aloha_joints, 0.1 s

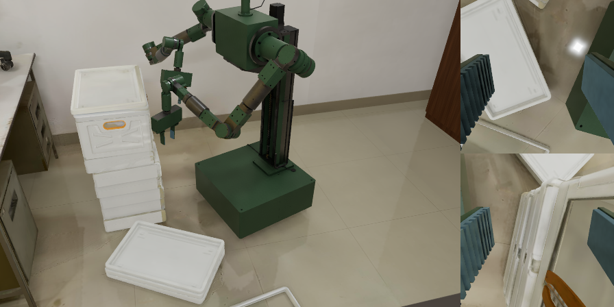R joints 147 -57 -139 -136 64 109 -7, 367 -215 714, 32 23 -92, 95 -5 31, 58. L joints -126 -102 158 -86 -31 103 -6, 500 -16 633, 2 -10 -99, -94 -33 2, 55. Torso joints 552. Base. Head -9 49. Camera 1103 1531 1666, -43 -70 -56, -85 52 0
[-2.197, -1.781, 2.756, -1.504, -0.537, 1.796, -0.097, 0.64, 2.558, -0.999, -2.422, -2.377, 1.120, 1.908, -0.122, 0.68, 0.552, 0.000, 0.000, 0.000, -0.149, 0.851]

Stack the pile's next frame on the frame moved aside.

[-2.105, -1.781, 2.708, -1.439, -0.423, 1.782, -0.163, 0.64, 2.470, -1.084, -2.516, -2.381, 0.887, 1.822, -0.193, 0.67, 0.551, 0.000, 0.000, 0.001, -0.148, 0.849]
